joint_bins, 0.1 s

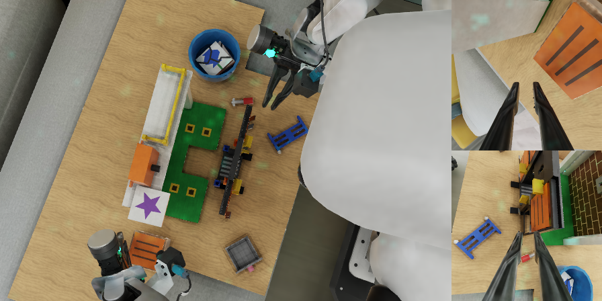R joints -53 -72 78 -26 22 24 4, 209 -113 150, 19 73 -66, 93 8 35, 12. L joints -66 40 -73 42 46 -17 -41, 361 181 104, 36 -51 -78, -48 62 -62, 16. Camera 202 130 955, 6 -17 -98, -94 -34 0

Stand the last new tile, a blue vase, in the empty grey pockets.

128 128 128 128 128 128 128 75 128 128 127 128 129 128 130 105
